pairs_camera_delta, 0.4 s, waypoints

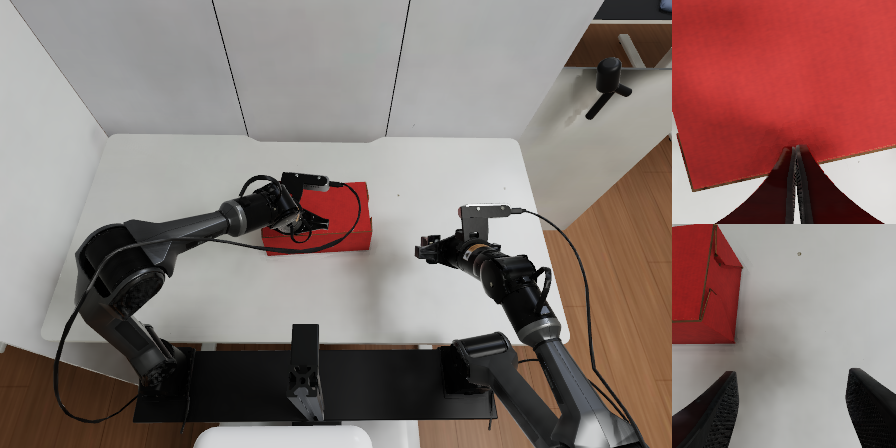R 212 35 819, -21 -19 96, 98 -2 21, 59. L -94 1 901, 3 16 99, 99 13 -5, 0. Camera 933, 1 -48 -88

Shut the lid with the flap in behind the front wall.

R: position x=+43 y=+50 z=+7 rotation rx=-14.3 ry=+11.2 rz=-0.8 grip=+1 | L: position x=-2 y=-11 z=-12 rotation rx=+1.6 ry=+1.1 rz=-0.7
